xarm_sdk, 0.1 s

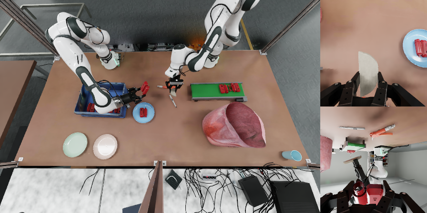R 445 -123 231, -49 86 -14, -87 -50 -4, 66. L 416 117 184, 38 -6 -92, 2 -100 7, 40. Camera 869 24 1056, -34 -1 -94, 0 100 -2
right.set_servo_cartesian([444.5, -122.8, 231.4, -162.3, 81.7, -42.7])
right.set_gripper_position(625)
left.set_servo_cartesian([416.1, 116.9, 184.3, 175.4, -22.2, 3.0])
left.set_gripper_position(380)

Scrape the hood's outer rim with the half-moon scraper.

right.set_servo_cartesian([444.5, -122.9, 231.4, -163.0, 81.7, -43.4])
right.set_gripper_position(245)
left.set_servo_cartesian([463.2, 152.2, 142.7, 173.9, -11.5, 31.9])
left.set_gripper_position(0)
